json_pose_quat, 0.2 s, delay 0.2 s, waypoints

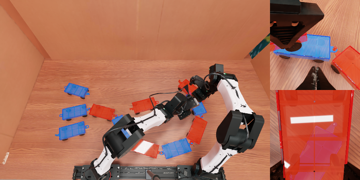R 409 -293 120, 19 17 -97, 67 -75 0, 71. L 324 -237 118, 29 -79 -54, -94 -34 1, 0. Camera 17 54 890, 48 2 -88, 1 -100 -2
{"right": {"position": [0.409, -0.293, 0.120], "rotation": [0.045, -0.927, -0.354, -0.119], "gripper": 0.071}, "left": {"position": [0.324, -0.237, 0.118], "rotation": [0.276, 0.721, -0.502, 0.390], "gripper": 0.000}}

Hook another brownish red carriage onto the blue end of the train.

{"right": {"position": [0.445, -0.275, 0.124], "rotation": [0.061, -0.894, -0.424, -0.131], "gripper": 0.059}, "left": {"position": [0.356, -0.265, 0.123], "rotation": [0.250, 0.758, -0.440, 0.412]}}
